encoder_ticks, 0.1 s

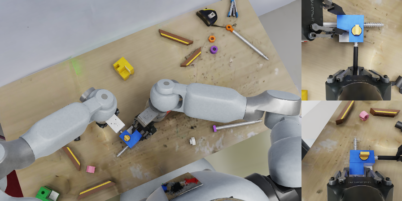R joints -42 62 -33 95 -18 -26 -66, 279 41 42, -17 47 -87, 94 34 0, 36. L joints -5 -56 85 -96 19 4 59, 378 108 47, 0 0 -100, -35 94 0, 13. Camera 145 41 1239, 20 -9 -98, -42 -91 0
1575,2752,1671,3132,1839,1757,1299,36,1991,1409,3012,958,2262,2095,2723,13

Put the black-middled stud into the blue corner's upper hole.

1575,2752,1671,3132,1839,1757,1299,0,1992,1409,3013,956,2261,2095,2724,0
